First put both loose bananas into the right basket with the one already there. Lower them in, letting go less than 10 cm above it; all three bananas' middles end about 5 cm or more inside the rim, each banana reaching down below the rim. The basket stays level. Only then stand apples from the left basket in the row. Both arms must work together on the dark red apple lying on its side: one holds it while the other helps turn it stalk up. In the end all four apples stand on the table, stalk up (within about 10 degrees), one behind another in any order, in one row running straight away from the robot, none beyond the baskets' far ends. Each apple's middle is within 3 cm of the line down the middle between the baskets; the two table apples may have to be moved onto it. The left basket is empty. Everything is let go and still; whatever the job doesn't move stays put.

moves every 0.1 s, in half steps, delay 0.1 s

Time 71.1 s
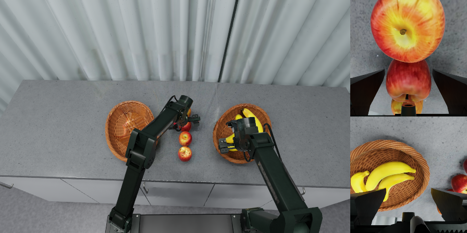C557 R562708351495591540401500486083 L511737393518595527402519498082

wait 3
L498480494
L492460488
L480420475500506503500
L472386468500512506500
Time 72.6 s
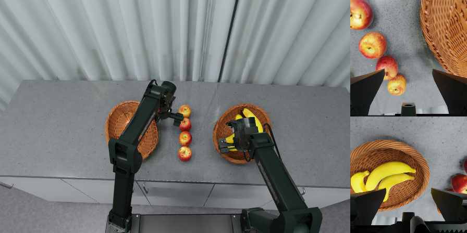C557 R562708351495591540401500486083 L487709381505599515406500534082

L496494498
L496494498
L497494497
L497494497
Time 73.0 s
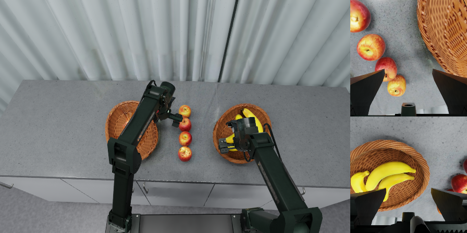C557 R562708351495591540401500486083 L487709381505599515406500535082

L497496497
L497498497
hold
hold
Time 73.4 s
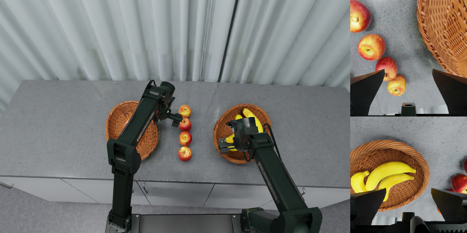C557 R562708351495591540401500486083 L487708380505599516406500535082

hold
hold
hold
hold
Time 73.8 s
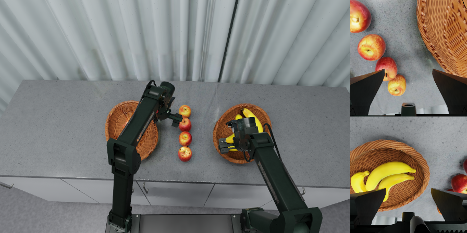C557 R562708351495591540401500486083 L487708380505599516406500535082

hold
hold
hold
hold
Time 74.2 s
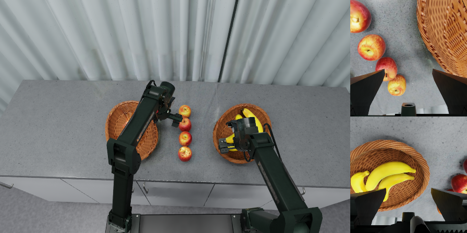C557 R562708351495591540401500486083 L487708380505599515406500535082

hold
hold
hold
hold
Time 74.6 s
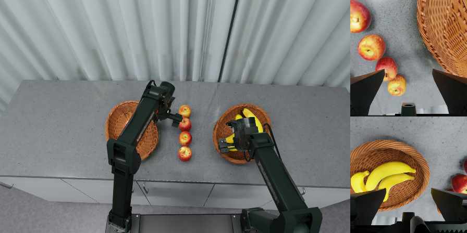C557 R562708351495591540401500486083 L487708380505599515406500535082

done
